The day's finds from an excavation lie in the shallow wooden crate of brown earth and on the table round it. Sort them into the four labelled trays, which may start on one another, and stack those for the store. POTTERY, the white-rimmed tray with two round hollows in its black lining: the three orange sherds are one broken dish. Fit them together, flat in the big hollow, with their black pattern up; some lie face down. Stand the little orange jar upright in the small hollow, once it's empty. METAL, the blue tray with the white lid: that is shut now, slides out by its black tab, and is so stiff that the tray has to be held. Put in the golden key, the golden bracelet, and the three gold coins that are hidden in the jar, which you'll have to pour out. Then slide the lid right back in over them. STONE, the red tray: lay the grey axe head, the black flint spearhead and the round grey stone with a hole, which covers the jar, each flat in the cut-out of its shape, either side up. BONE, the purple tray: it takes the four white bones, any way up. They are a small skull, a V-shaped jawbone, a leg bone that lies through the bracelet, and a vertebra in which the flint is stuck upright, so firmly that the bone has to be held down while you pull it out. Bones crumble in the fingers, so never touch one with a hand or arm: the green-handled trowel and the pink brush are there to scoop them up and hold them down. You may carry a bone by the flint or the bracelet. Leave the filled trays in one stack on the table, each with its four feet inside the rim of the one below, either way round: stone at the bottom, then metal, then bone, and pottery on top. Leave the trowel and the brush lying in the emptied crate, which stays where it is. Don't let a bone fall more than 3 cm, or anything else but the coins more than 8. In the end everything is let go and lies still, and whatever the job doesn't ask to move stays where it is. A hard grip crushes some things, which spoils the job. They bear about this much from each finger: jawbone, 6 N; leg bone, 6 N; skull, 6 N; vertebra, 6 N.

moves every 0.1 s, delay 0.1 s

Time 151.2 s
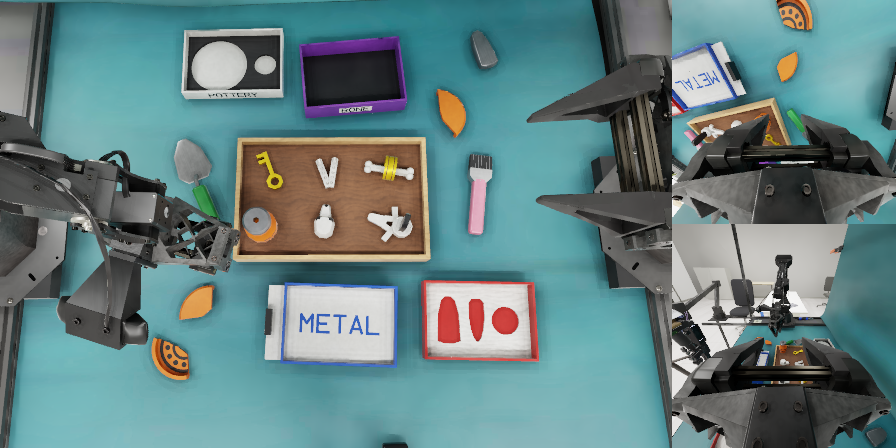C578 R537591284400501495495502600064 L459646270510599493406512532055

L490516474503524505500
L491515484502516505500
L491513485502514505500
L492513487502514505500
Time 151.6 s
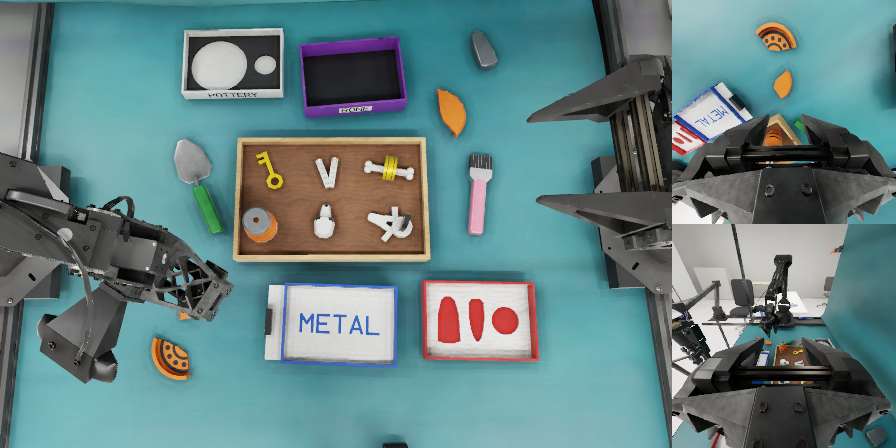C578 R537591284400501495495502600064 L457648261507600493416510554055

L493512484502515504500
L494510488502511503500
L495508490502509503500
L496509491502509503500
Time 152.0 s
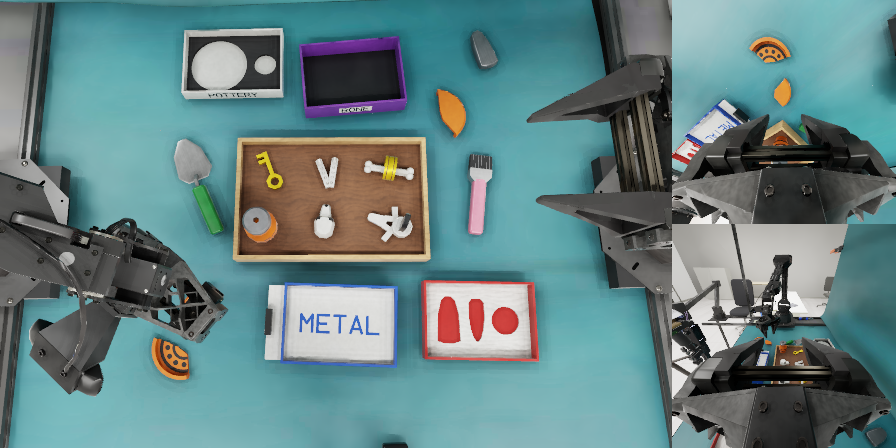C578 R537591284400501495495502600064 L455650257505600494424507565055

L496509491501510503500
L496508490501510503500
L496508492501507503500
L495508493501506503500
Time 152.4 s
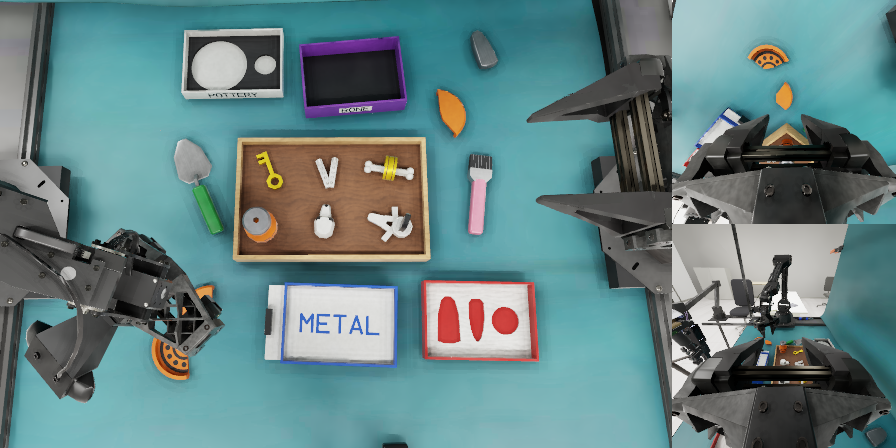C578 R537591284400501495495502600064 L455651254504600494430506571055

L495508493501507503500
L496507494501505503500
L497506496501503502500
L496506498501502502500
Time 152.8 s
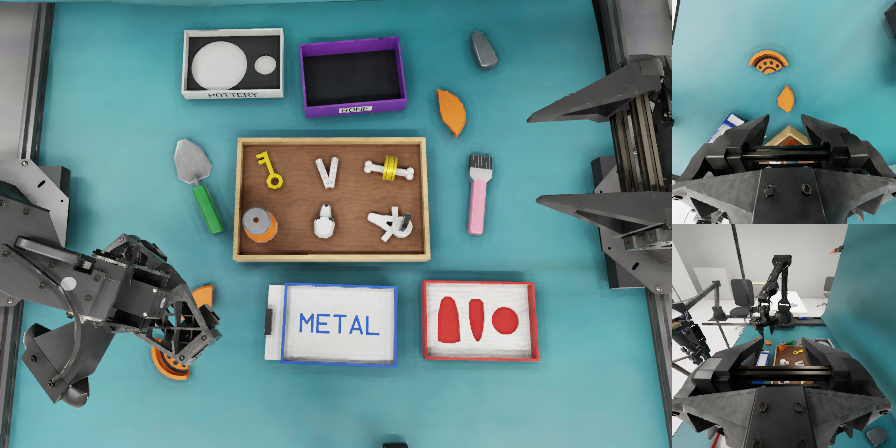C578 R537591284400501495495502600064 L454651253503600494434506575055

L496506499501502503500
L496506499501502503500
L496506499501502503500
L497505499
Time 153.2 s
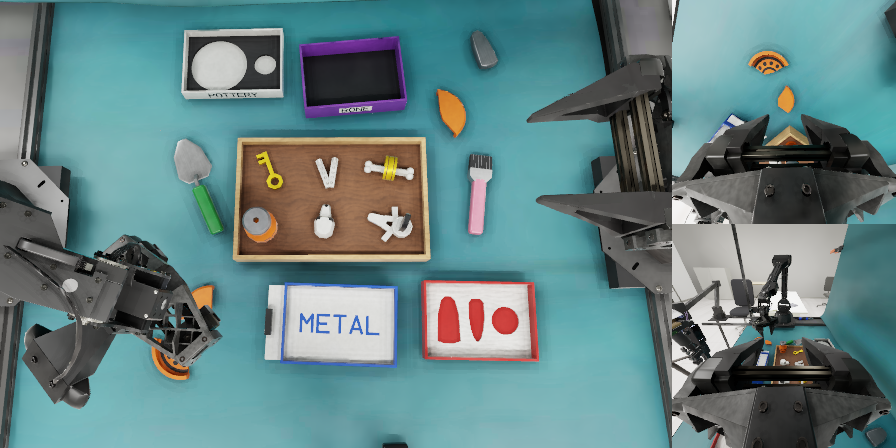C578 R537591284400501495495502600064 L454652252502600495434505575055

L498503499
L499502499
hold
hold
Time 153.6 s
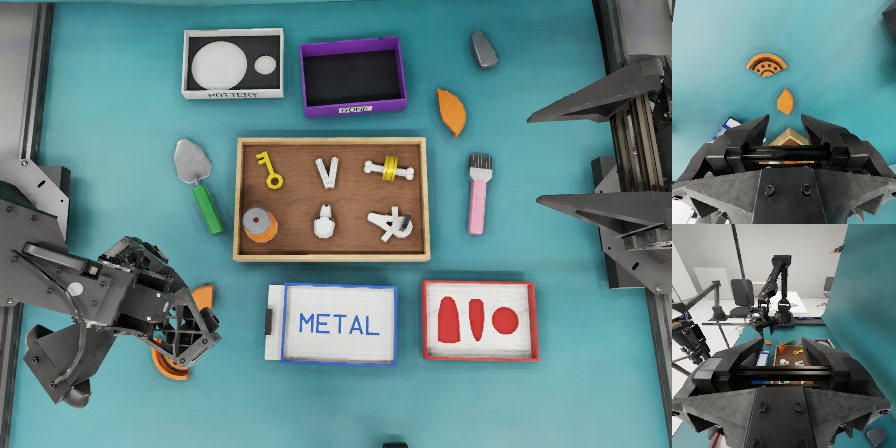C578 R537591284400501495495502600064 L454653252501600495435504576055

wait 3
L500504500
L499508501
L499515501
L497521501
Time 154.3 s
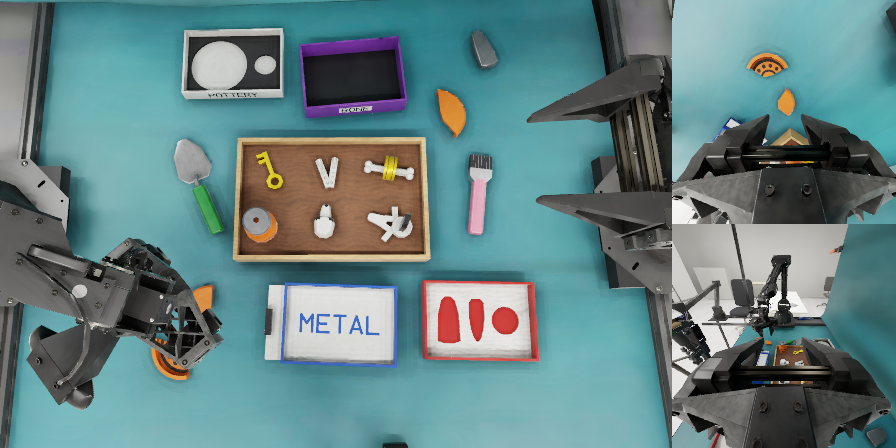C578 R537591284400501495495502600064 L454654252501600495435504576055

L495518502
L495517503
L495516503
L495516503
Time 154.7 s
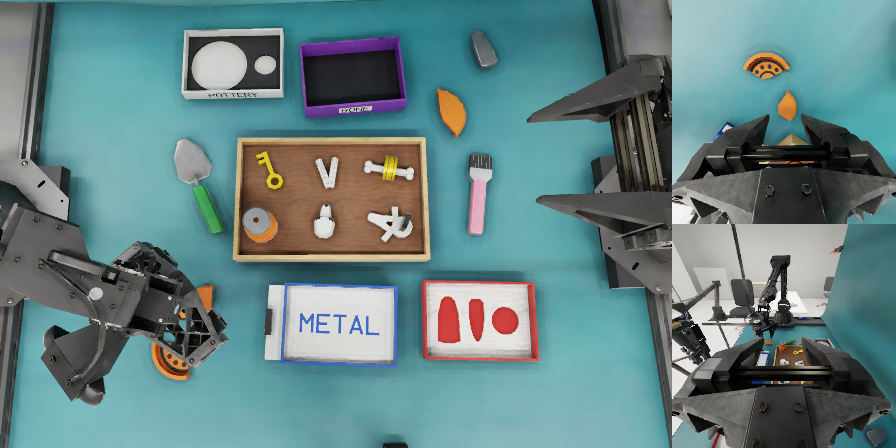C578 R537591284400501495495502600064 L455659252501600495435505576055

L495511503
L495510503
L495510503
L495511503
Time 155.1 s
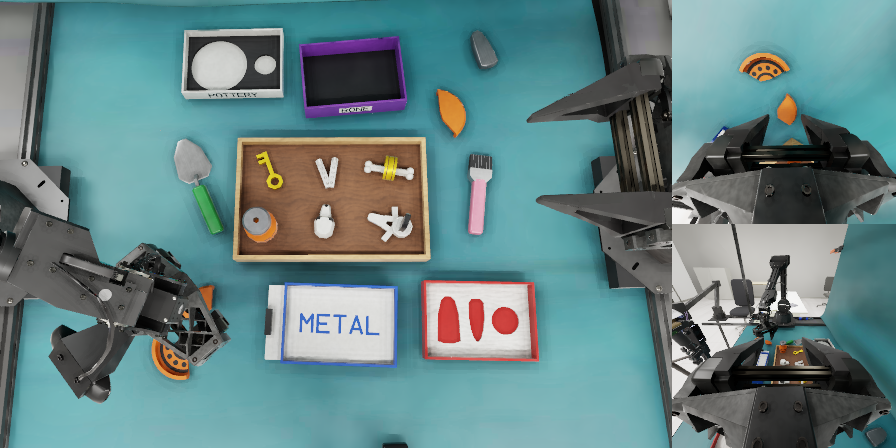C578 R537591284400501495495502600064 L454663252501600495436505576055

L495510503
L496509503
L495510503
L495507502
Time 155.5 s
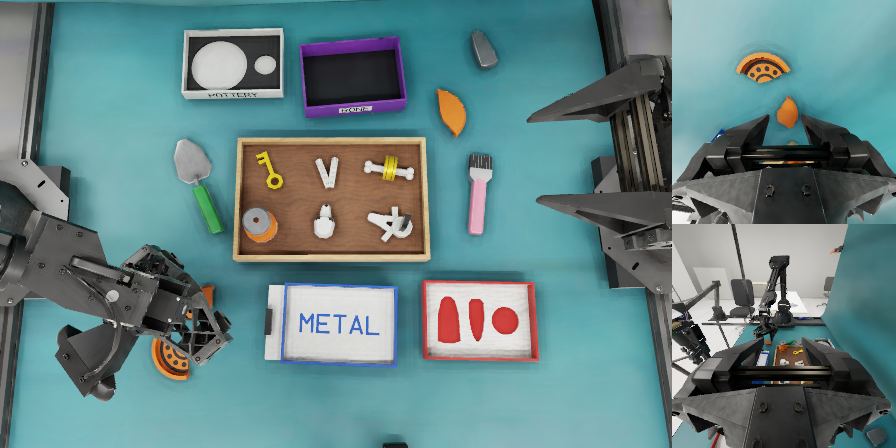C578 R537591284400501495495502600064 L455665252501600495436505576055

L494505503
L495503502
L494504503
L494504503
